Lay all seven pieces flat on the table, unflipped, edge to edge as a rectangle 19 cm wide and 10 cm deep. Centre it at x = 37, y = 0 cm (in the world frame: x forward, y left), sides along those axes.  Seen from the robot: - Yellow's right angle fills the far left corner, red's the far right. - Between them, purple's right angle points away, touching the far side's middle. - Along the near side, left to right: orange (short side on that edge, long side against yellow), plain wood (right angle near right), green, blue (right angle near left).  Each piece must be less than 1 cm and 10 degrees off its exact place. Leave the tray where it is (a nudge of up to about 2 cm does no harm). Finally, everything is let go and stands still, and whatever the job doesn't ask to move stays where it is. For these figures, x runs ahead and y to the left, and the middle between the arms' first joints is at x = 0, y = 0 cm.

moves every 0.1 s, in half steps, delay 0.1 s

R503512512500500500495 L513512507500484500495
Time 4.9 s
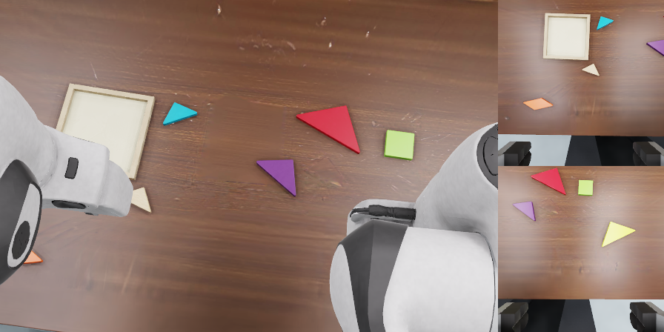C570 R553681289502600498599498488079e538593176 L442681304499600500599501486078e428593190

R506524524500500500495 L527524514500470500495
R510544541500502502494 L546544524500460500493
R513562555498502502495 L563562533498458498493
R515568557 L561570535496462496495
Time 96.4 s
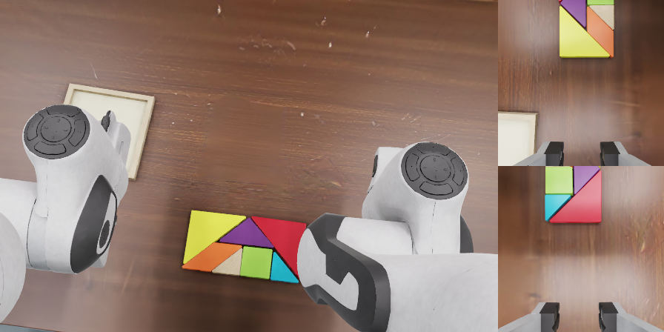C570 R548726303498600499513501599030e543589228 L450725315500600500487500401028e437589239

R507490491
R507492491
R507492491
R507492491
R507492493
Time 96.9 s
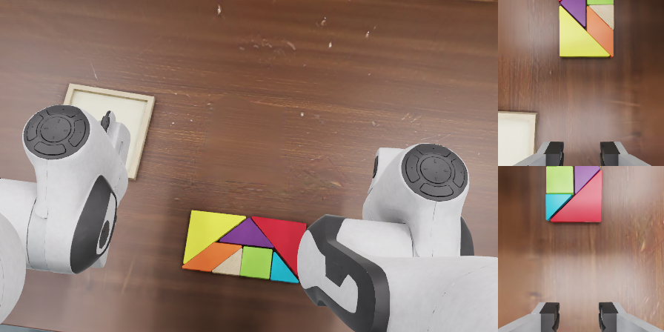C570 R548726303499600499513501599030e543589227 L450725315500600500487500401028e438589239

R507492493
R507492493
R507492493
R507492493
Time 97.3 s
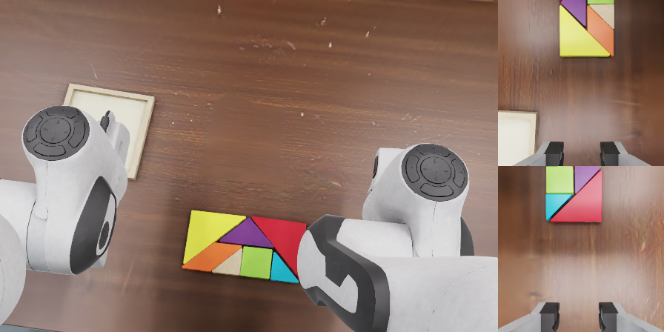C570 R548726303499600499513501599030e542589227 L450725315500600500487500401028e438589239

R507492493
R505494494
R502496496
hold
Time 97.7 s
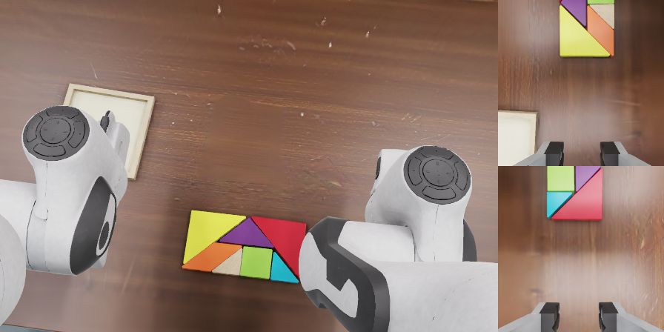C570 R549725302500600500513500599030e542589225 L450725315500600500487500401028e438589239

hold
hold
hold
hold
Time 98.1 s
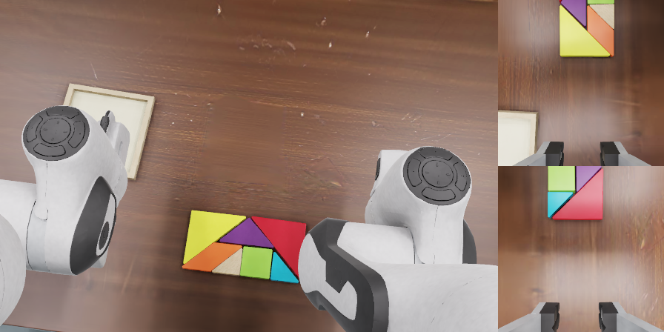C570 R549725302500600500513500599030e542589225 L450725315500600500487500401028e438589239

hold
hold
hold
hold
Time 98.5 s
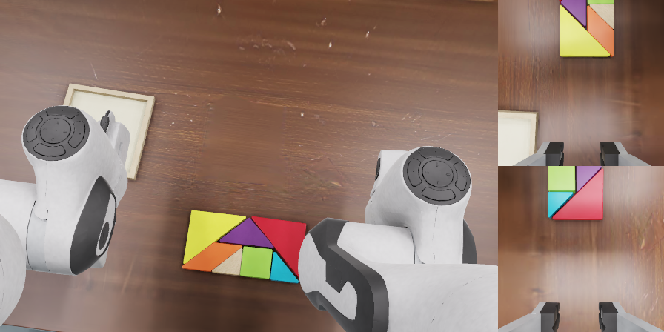C570 R549725302500600500513500599030e542589225 L450725315500600500487500401028e438589239

done
